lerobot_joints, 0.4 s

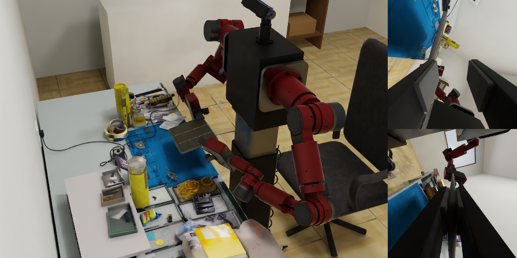R joints 97 -61 47 93 137 -50 -8, 202 -144 141, 9 99 14, 22 -16 96, 7. L joints -97 -48 164 -117 127 9 93, 285 99 192, 36 -93 -8, 51 13 85, 36. Camera 834 1470 1276, -29 -77 -56, -94 35 0
{"right_j1.pos": 96.9, "right_j2.pos": -61.1, "right_j3.pos": 47.4, "right_j4.pos": 93.1, "right_j5.pos": 136.6, "right_j6.pos": -49.8, "right_j7.pos": -8.2, "right_grip.pos": 9, "left_j1.pos": -96.8, "left_j2.pos": -47.7, "left_j3.pos": 164.2, "left_j4.pos": -117.2, "left_j5.pos": 127.0, "left_j6.pos": 9.2, "left_j7.pos": 93.0, "left_grip.pos": 46}

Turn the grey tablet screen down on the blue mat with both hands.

{"right_j1.pos": 92.7, "right_j2.pos": -62.5, "right_j3.pos": 43.5, "right_j4.pos": 84.9, "right_j5.pos": 144.3, "right_j6.pos": -47.2, "right_j7.pos": -30.1, "right_grip.pos": 0, "left_j1.pos": -96.8, "left_j2.pos": -47.7, "left_j3.pos": 164.2, "left_j4.pos": -117.2, "left_j5.pos": 127.0, "left_j6.pos": 9.2, "left_j7.pos": 93.0, "left_grip.pos": 47}
